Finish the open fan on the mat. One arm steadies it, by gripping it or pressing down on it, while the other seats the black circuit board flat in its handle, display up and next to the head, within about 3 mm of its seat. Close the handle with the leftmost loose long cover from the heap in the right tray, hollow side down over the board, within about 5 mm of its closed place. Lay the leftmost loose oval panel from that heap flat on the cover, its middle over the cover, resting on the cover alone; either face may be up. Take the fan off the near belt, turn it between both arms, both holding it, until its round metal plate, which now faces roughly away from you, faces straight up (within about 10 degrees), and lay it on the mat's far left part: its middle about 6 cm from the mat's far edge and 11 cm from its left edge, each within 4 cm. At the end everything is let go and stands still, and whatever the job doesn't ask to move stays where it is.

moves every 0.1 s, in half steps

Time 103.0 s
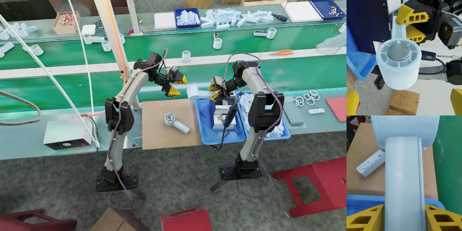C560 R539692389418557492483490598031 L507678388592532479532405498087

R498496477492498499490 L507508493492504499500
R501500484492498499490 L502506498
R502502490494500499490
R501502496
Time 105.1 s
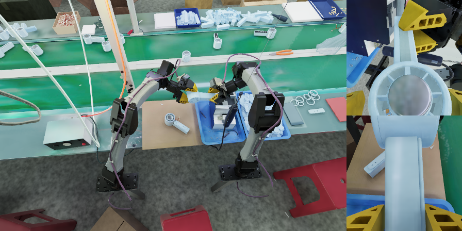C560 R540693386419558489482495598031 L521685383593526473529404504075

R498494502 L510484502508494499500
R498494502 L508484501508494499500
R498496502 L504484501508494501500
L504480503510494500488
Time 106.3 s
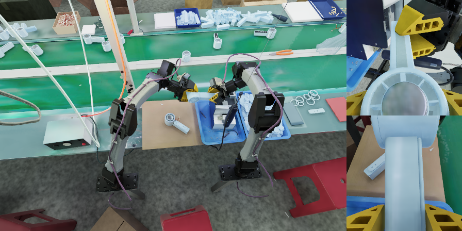C560 R539692386418557489482494598031 L522684384593528476529404502059

L500494500500500498491
L500494500502500498491
R502498512516500503490 L501494504516500501490
R503494521532500505490 L502492511532500503490
R503492529545500508490 L504490515546500506490
R503492533553500509490 L505492517554502507490
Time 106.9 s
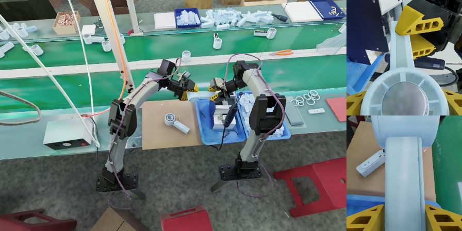C560 R539691388418557496483482597031 L523683385593531480530405490059

R502492537555498509490 L507492521555500509490
R500492538557498512490 L504494523557500512490
R499492540557496512490 L504494523559500512490
R499490540559498512490 L504494523559500512490
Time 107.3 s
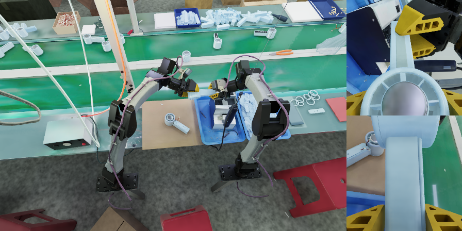C560 R540690392416553509484459590031 L523683387591539488534411468059

R501486541561496512490 L504492525561500512490
R503484541563498511490 L506492525563500511490
R503482543563498509490 L508492528565502511490
R503482543563498509490 L507494530565502509490
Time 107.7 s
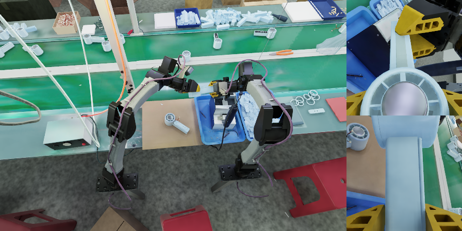C560 R540688395413545520486440579031 L524681388589545498538422450059

R503482541564498507490 L507496530565502509490
R503482541564500507490 L505498529565502509490
R506478539566500507490 L505496529567502509490
R506474539566500507490 L507494530567502509490
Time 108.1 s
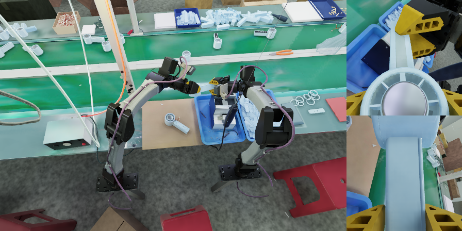C560 R540687399411534530489420558031 L524681391587548511541441430059

R506470539568500507490 L509492532569502510490
R508468538566502507490 L509490532569504510490
R507472530552502505490 L508492528554504507490
R506470527550502504490 L508490526552504507490
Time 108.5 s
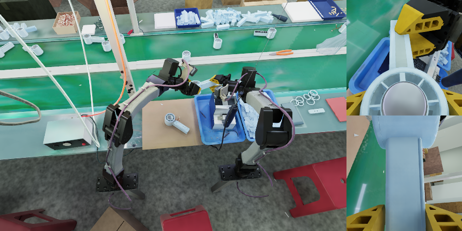C560 R541684403410523537492408538031 L525680393585548522543461419059

R506472525548502506490 L506490523550504506490
R505478521546502506490 L507496519547504508490
R507480519545502508490 L507498521547504508490
R507480521547502508490 L507498521549502508490
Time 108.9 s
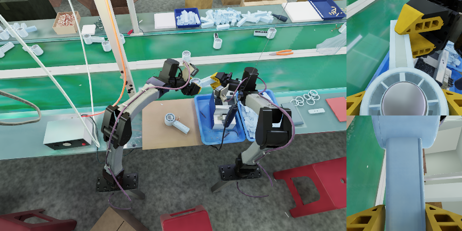C560 R541681405410513541495402519031 L526678395584545530543478412059

R505484521543500507490 L507502521545502510490
R503490517532500505490 L505506519533502508490
R504496513522500504490 L506508515523502506490
R503502507514500502490 L505512509515502505490
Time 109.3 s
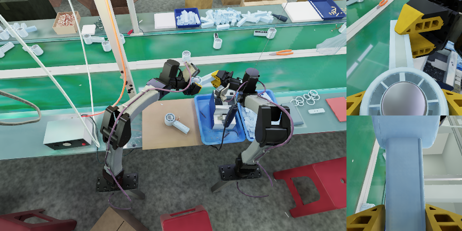C560 R542678407410506543496400506031 L526677396584541536543491410059

R503508507508500503490 L503516507509502506490
R503512505 L501520506507502505490
R501514504 L501520506505502505490
R501512504 L501520506
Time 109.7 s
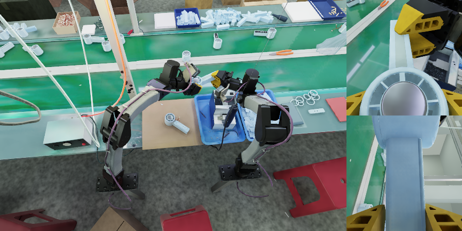C560 R542679407409504542497400504031 L526677397583542537543493410059

R501508504 L501514506
R501504504 L503512507
R502504502 L503512505
R502504502 L503510505
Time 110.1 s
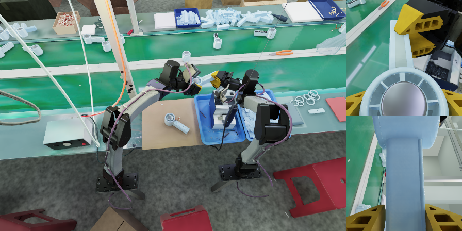C560 R541679407409503542498400502031 L526677397583542538543496410059

R502504502 L503510505
R502504502 L503510505
R502504502 L504510503
L504508503
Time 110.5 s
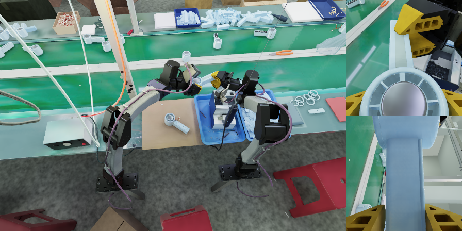C560 R542679407409503542498400502031 L526678397583542537543496410059

L504506501
L502504500
L500504500
L500504500
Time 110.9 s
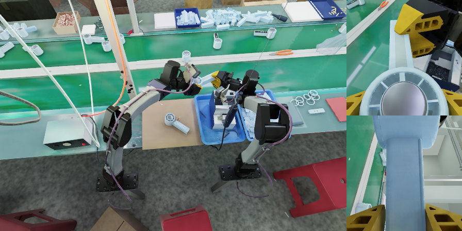C560 R542679407409503542498400502031 L526678397583541537542496410059

L500504498
L500504498
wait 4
R500498502498502500531
R500498502498502500531
R500496502502502498520
